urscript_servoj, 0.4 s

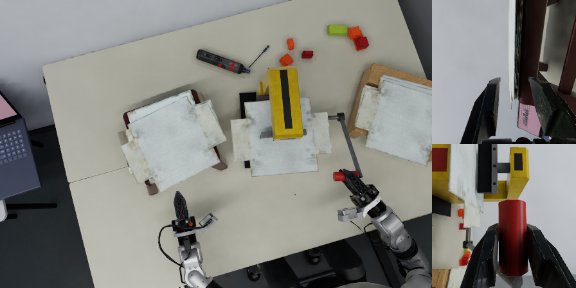R joints -16 -27 9 -38 -60 8 34, 334 -81 221, 90 43 2, -3 1 100, 24. L joints -25 51 11 38 48 -32 5, 393 352 152, 100 -6 0, 0 0 -100, 32. Camera 350 260 1261, 14 -4 -99, -26 -97 0
servoj([-0.2766, -0.4760, 0.1578, -0.6702, -1.0511, 0.1348, 0.5891]) # right
rq_move(180) # right
servoj([-0.4410, 0.8936, 0.1969, 0.6651, 0.8426, -0.5625, 0.0874]) # left
rq_move(156) # left

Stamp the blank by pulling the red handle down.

servoj([-0.7563, -0.5737, 0.0620, -0.3542, -0.8194, 0.1286, 0.8036]) # right
rq_move(255) # right
